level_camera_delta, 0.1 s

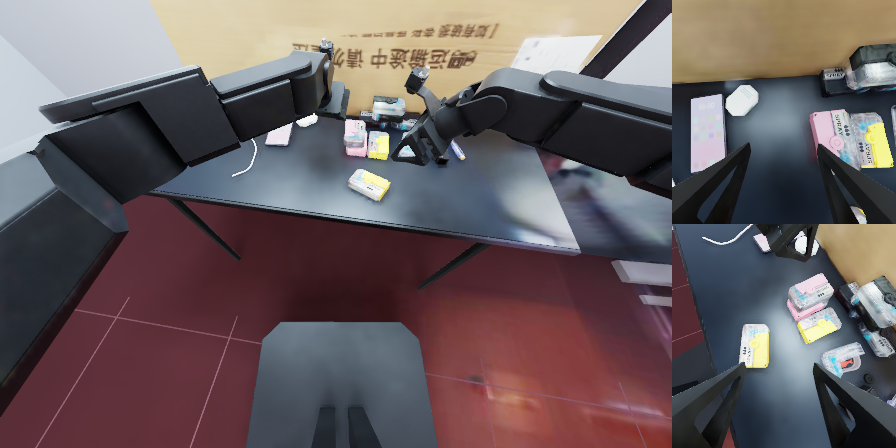R 150 310 376, -50 79 36, 56 -2 83, 78. L -23 332 525, 13 81 57, 97 0 -22, 74. Base. Camera 426, 1 87 50, 100 -1 0

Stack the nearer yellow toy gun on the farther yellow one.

R478521492497498499501 L462499507500499501501 B500500500
